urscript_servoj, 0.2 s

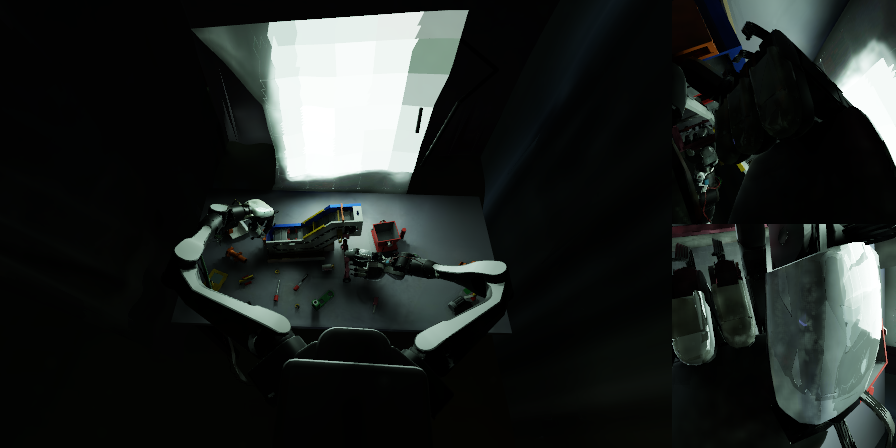R joints -36 -70 58 -21 -19 96, 391 24 87, 48 87 6, -6 -4 100, 16, tips 31 92 72, 33 50 76, 27 73 8, 43 70 -3, 56 69 -17. L joints 42 -47 88 77 -37 -26, 437 337 103, -38 -38 -84, 88 -43 -20, 0, tips 28 -81 75, 28 -54 76, 22 -72 16, 38 -71 6, 54 -70 -5. Camera -198 31 1221, 54 4 -84, 9 -100 2
servoj([-0.6209, -1.2159, 1.0141, -0.3614, -0.3342, 1.6842]) # right
rq_move(212) # right
set_thumb([0.031, 0.092, 0.072]) # right
set_index([0.033, 0.050, 0.076]) # right
set_middle([0.027, 0.073, 0.008]) # right
set_ring([0.043, 0.070, -0.003]) # right
set_little([0.056, 0.069, -0.017]) # right
servoj([0.7366, -0.8289, 1.5410, 1.3470, -0.6480, -0.4612]) # left
rq_move(255) # left
set_thumb([0.028, -0.081, 0.075]) # left
set_index([0.028, -0.054, 0.076]) # left
set_middle([0.022, -0.072, 0.016]) # left
set_ring([0.038, -0.071, 0.006]) # left
set_little([0.054, -0.070, -0.005]) # left

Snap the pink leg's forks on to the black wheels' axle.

servoj([-0.6066, -1.2415, 1.0594, -0.3331, -0.3316, 1.6790]) # right
rq_move(255) # right
set_thumb([0.028, -0.082, 0.075]) # left
set_index([0.028, -0.055, 0.076]) # left
